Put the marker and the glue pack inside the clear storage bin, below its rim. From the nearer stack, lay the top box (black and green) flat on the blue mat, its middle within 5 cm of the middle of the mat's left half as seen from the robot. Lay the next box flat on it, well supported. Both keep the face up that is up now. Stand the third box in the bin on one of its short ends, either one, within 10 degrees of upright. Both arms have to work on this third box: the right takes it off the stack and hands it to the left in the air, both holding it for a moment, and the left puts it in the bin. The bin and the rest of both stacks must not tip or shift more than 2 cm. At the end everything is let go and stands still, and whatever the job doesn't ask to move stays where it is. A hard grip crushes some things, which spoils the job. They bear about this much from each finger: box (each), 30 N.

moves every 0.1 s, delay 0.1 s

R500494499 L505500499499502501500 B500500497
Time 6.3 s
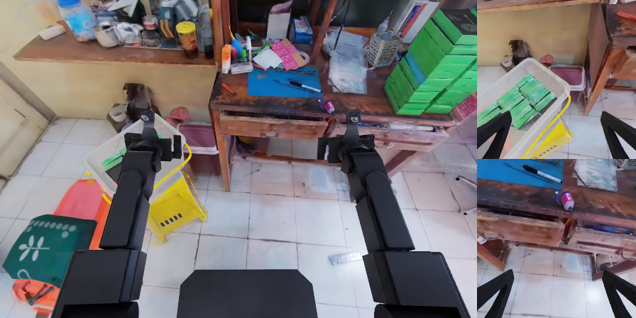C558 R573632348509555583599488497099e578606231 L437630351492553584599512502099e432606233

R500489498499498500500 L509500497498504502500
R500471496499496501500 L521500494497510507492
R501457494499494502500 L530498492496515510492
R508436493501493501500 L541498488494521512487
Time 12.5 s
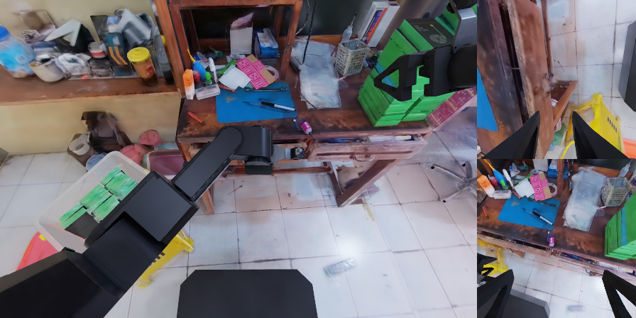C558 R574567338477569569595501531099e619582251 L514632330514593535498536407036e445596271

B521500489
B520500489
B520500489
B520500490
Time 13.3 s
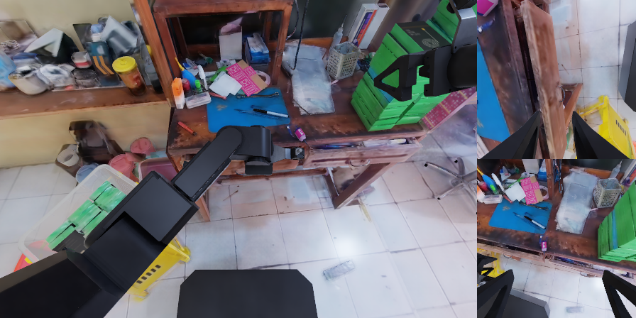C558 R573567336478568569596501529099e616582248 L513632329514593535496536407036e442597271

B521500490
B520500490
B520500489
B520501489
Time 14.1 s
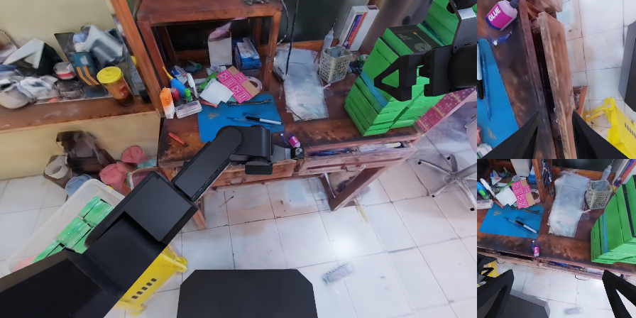C559 R578571336477568569595501530099e622585249 L518636329514593535497536407036e448600270

B521500489
B521500489
B521500490
B520501490
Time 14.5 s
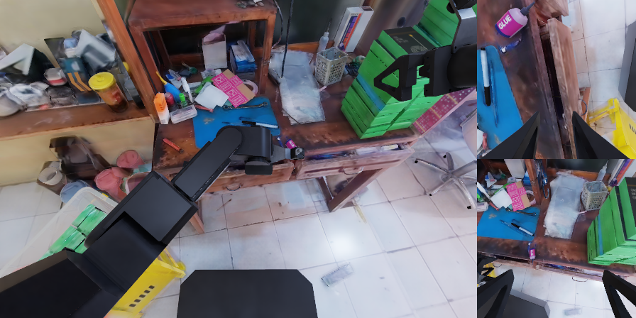C558 R575566336477568569595501530099e619581249 L515631329514593535497536407036e444596271

B520501490
B520501490
B521501489
B521500489
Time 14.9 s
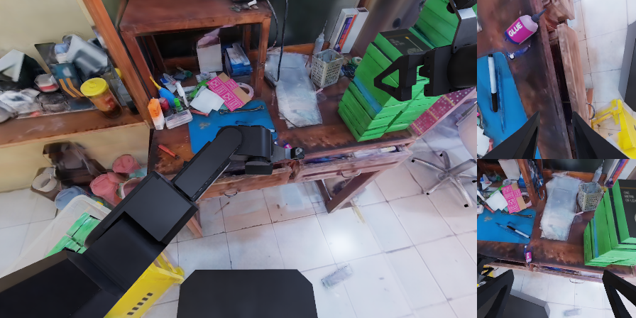C558 R577567334478568569596501530099e620582247 L517632327514593535496536407036e446596269

B521500489
B521500490
B521500490
B521501490
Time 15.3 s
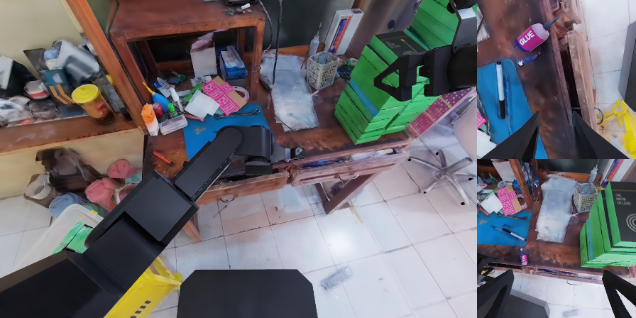C558 R576566334479568570596501528099e618580246 L516631328515593535495536407036e444595272

B521501490
B520501490
B520501490
B520501489
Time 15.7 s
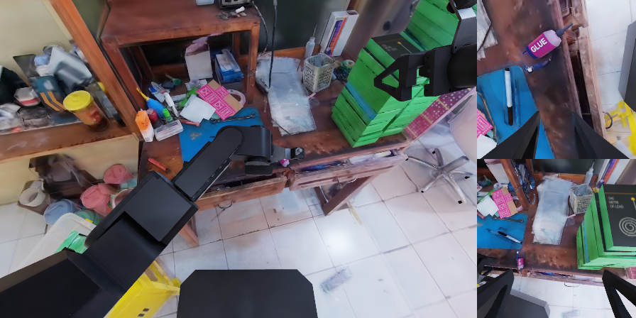C558 R576566337478568569596501530099e620581250 L516631330514593535496536407036e445596272

B521500489
B521500490
B521500490
B521501490
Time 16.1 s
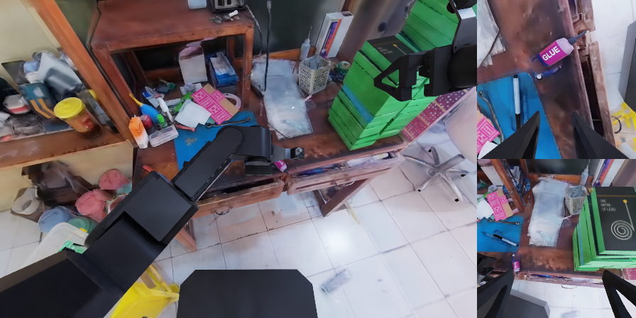C557 R575565340478568569596501529099e618579253 L515630334514593535496536407036e444594276

B521501490
B521501489
B521501489
B521501490
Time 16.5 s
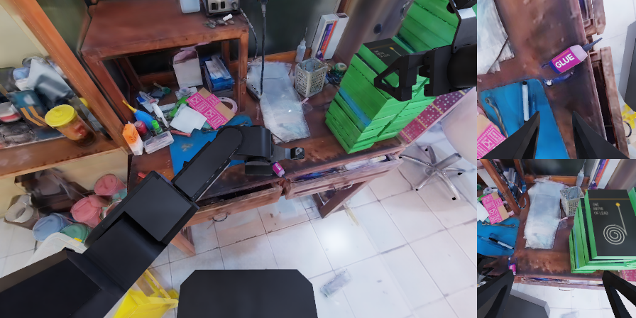C558 R574564338478568569596501529099e618579250 L514629331514593535496536407036e444594273

B521501490
B520500490
B520500490
B515500492
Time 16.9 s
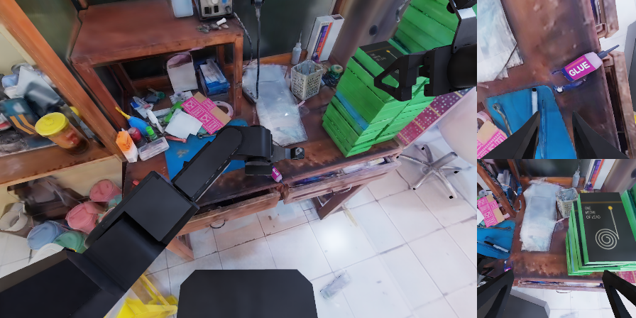C557 R576566338478568569596501530099e619581251 L516631331514593535496536407036e445595273

B511500495
B506500498
hold
hold
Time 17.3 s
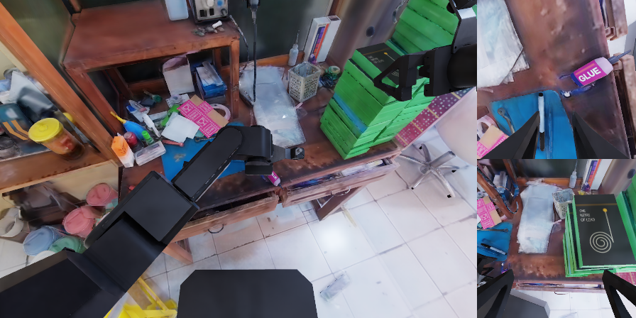C558 R575566336477568569595501530099e620581249 L515631329514593535497536407036e445595270

hold
L500501503498500500500
L499503506496500500500
L495505516492499502500
L495506523488499502500
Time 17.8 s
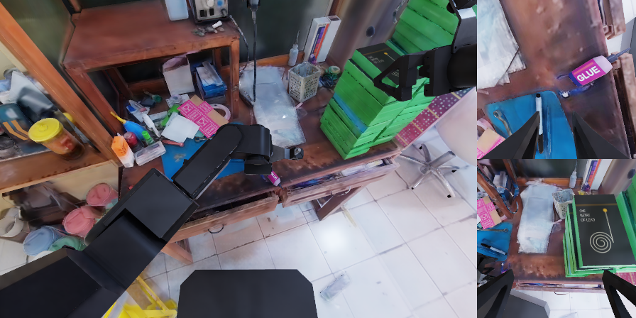C558 R575566336477568569595501530099e620581249 L515633329514594530496531405036e446594272

L494508529487499503500
L492511527486499503500
L494516518489498503500
L496519512492498502500
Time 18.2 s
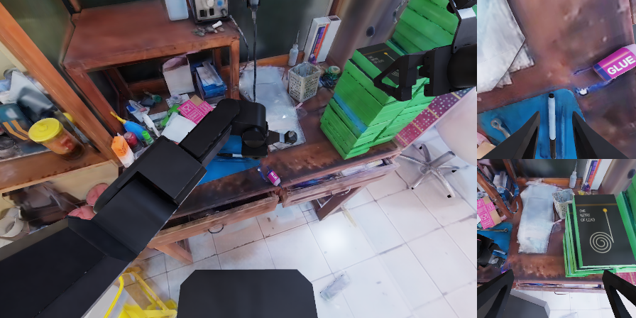C558 R575566336477568569595501530099e620581249 L513635338511598514495515401036e450586283

L499517503495499501500e504489512
L498511502e501492508
L499505501
L497502502
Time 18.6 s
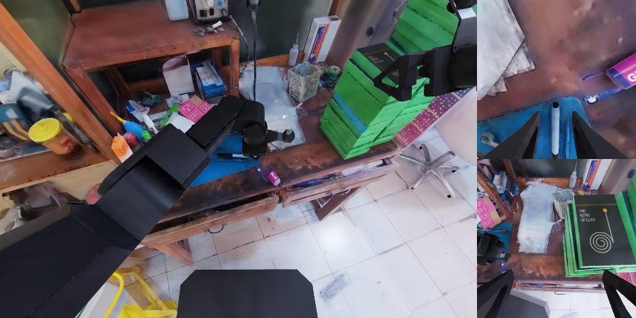C558 R575566336477568569595501530099e620581249 L513640340511599508496508400036e451582287

L498500502
L498500502
L499500502
L498500502
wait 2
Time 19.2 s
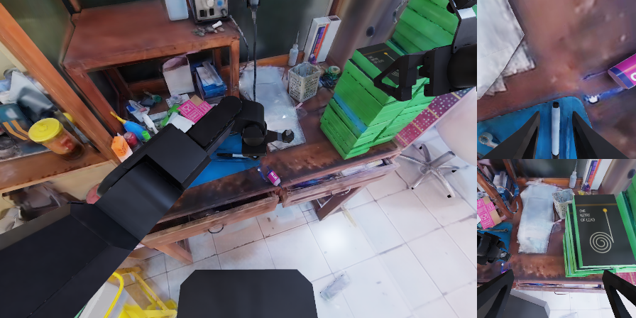C558 R575566336477568569595501530099e620581249 L513640340511599508496508400036e452582288

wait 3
L498502501
L496505501500501501500
L496509501
L497511501
L498510500
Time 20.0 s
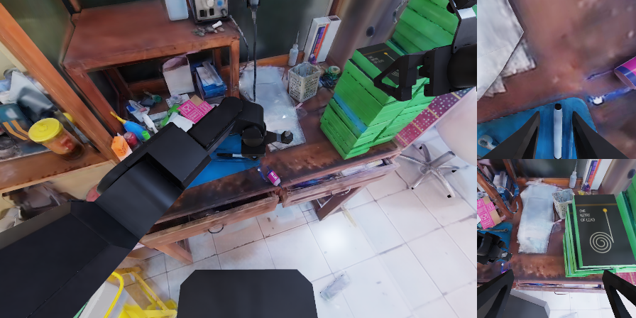C558 R575566336477568569595501530099e620581249 L512643341510599509495509401036e452581288

L500507499
L501504499500500500495
L500505498500500500495
L500505497499500501466
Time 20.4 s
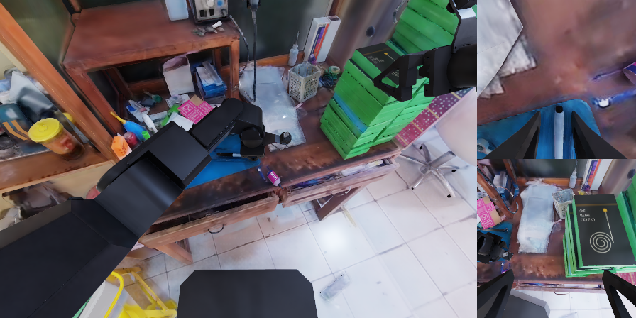C558 R575566336477568569595501530099e620581249 L512644342510599509495510401032e452581289

L500505496499500501469
L500504496499500500484
L500504496499500500492
L500504496499500500492
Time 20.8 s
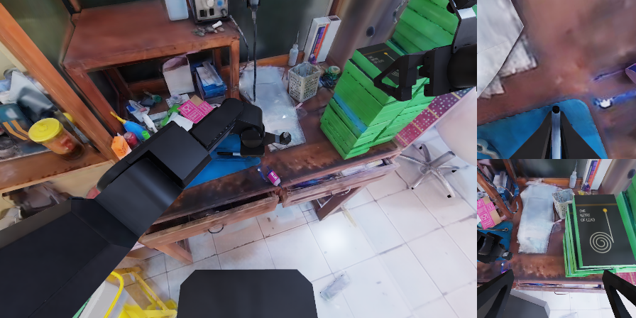C558 R575566336477568569595501530099e620581249 L512644342510599509495510401009e452580289

L500504497499500500492
L499503498
L499502498
L499502498
L500502498
L500502498e498497502
L500502498e498497502
L498502498
L497502499
L498501499
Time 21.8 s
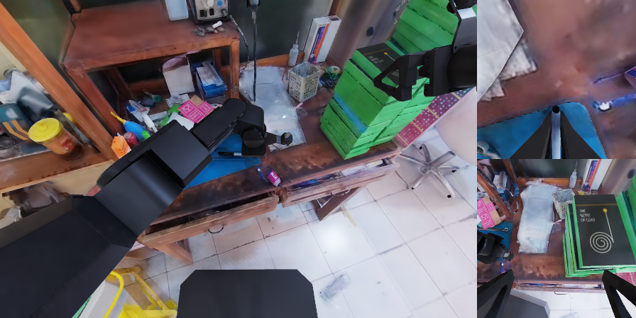C558 R575566336477568569595501530099e620581249 L513644342510599509495510401009e452580290

L498501499
L497501499
L498501499
L498501500
L498501500
L497496498502500501492
L497491497505499500492
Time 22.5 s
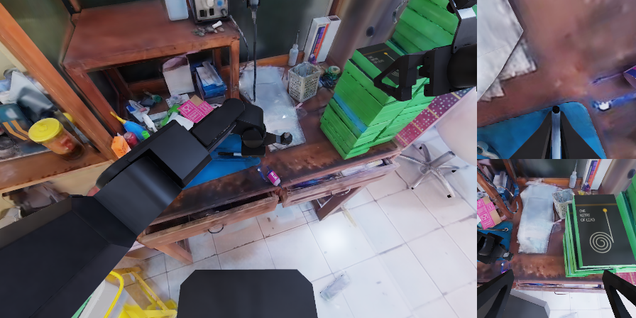C558 R575566336477568569595501530099e620581249 L512644342509599509495510401009e451580289

L499478491511499498492
L503465487516500497492
L504456484518501494492
L499452486520500494492
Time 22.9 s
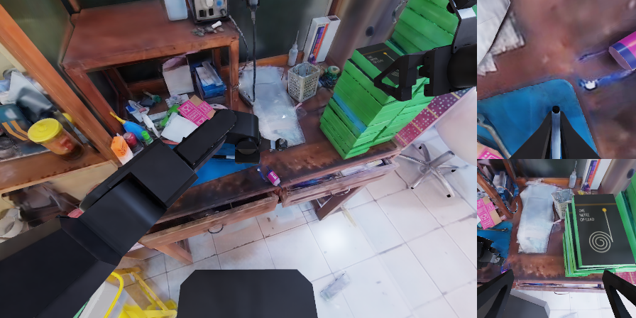C558 R575566336477568569595501530099e620581249 L507640337506598521498521402009e443587281

L487461483517497495492
L478471478513495497492
L467480473511492498492
L459482469511491497492
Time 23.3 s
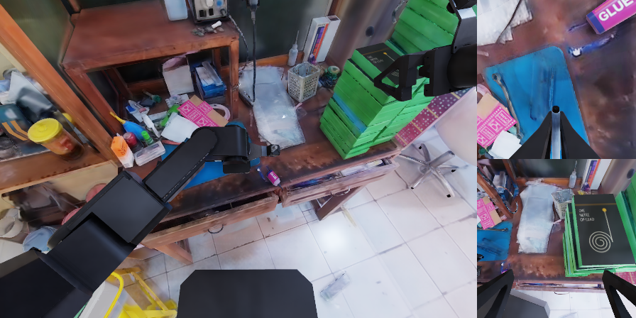C558 R575566336477568569595501530099e620581249 L497631329505592539506539408009e431593267

L451484465511490498492
L449484464511489499492
L451483465510489498492
L451484464510489497492
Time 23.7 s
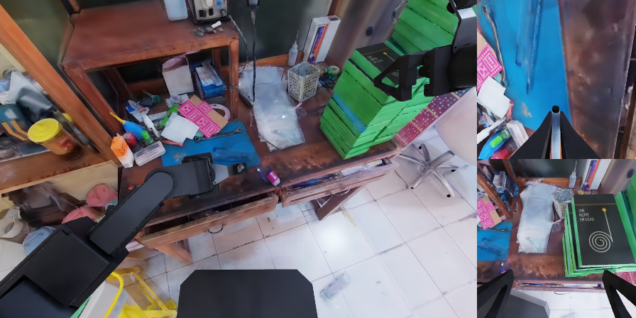C558 R575566336477568569595501530099e620581249 L475629315496587549521549415009e414594245

L448487465509489498492
L449491463506490498492
L448494465505490498492
L447496466504489498492
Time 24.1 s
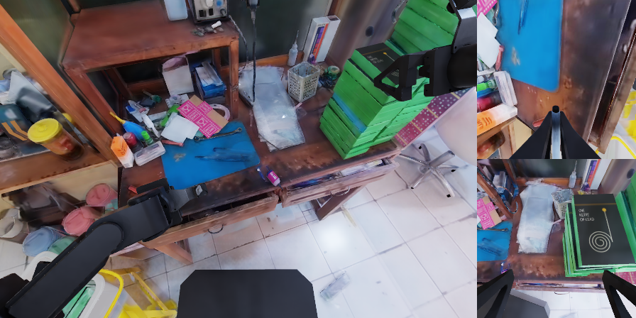C558 R575566336477568569595501530099e620581249 L452629299489583555535555424009e398587222

L446500465502489498492
L447502466501490497492
L446505466499490496492
L445509466497490496492
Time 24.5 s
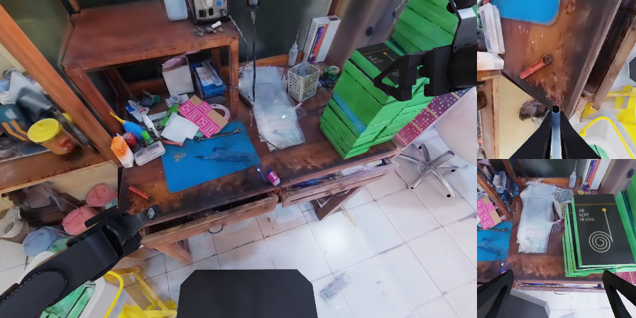C558 R575566336477568569595501530099e620581249 L430631284484583554549554431009e386571203

L444513467495490497492
L442517467493490497492
L442519468493491496492
L440520468492491496492
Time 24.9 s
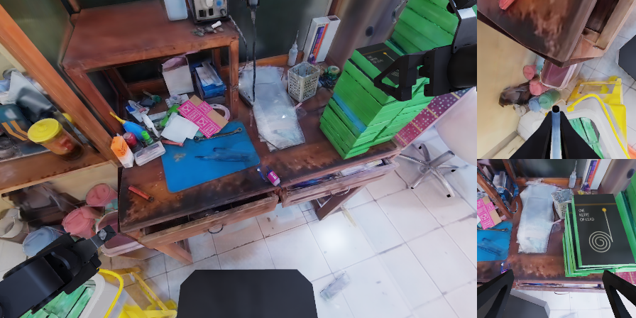C558 R575566336477568569595501530099e620581249 L409638270485588544562543434009e379554194

L439522467491490496492
L439523468491490495492
L440524468491490495492
L437524467490491496492
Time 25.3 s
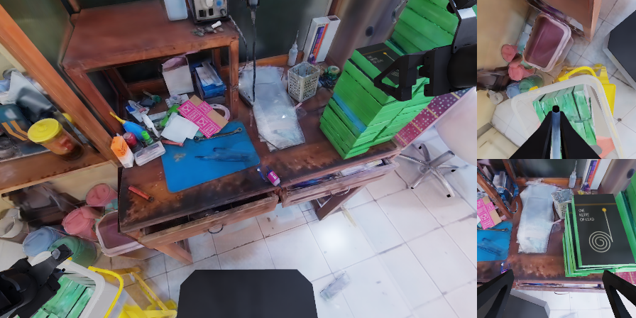C558 R575566336477568569595501530099e620581249 L388647256491595531573527438009e375544193

L439526468490491496492e495496514
L439527470491491497492
L452531478493492497492
L461534486496492498492
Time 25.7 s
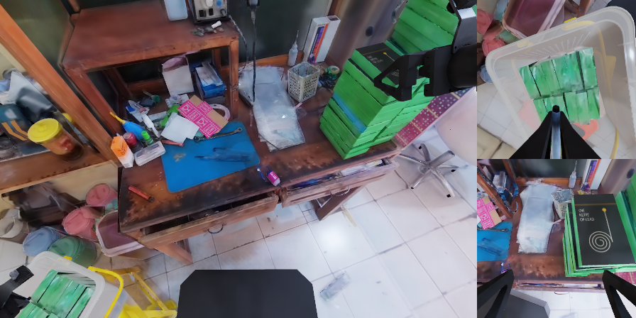C558 R575566336477568569595501530099e620581249 L366658241497599516581512442009e374543198

L477538494498494499492
L490543494499495499492
L503546499500497498492
L505546503
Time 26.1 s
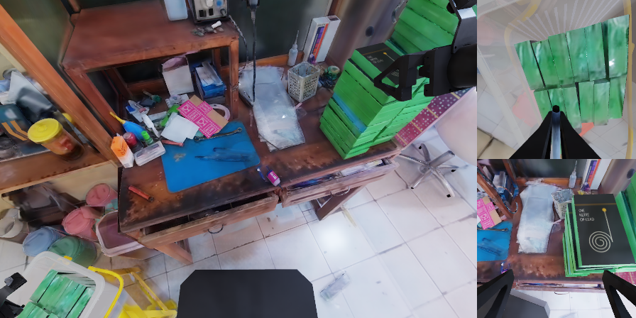C558 R575566336477568569595501530099e620581249 L356671237497599511583508446009e376554204

L506539507
L507533506
L506523504
L507516506
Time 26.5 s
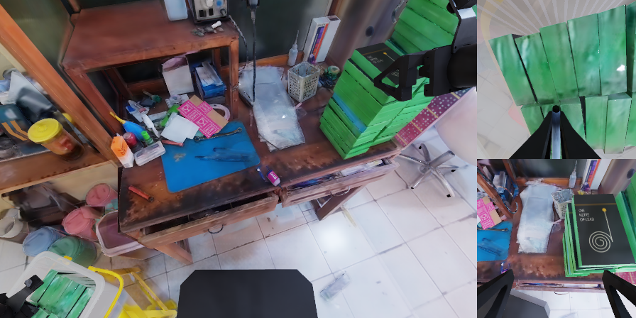C558 R575566336477568569595501530099e620581249 L355684236497599511584508447009e381566210

L509510508
L510507510
L512505511502501498522
L512505512502501498522
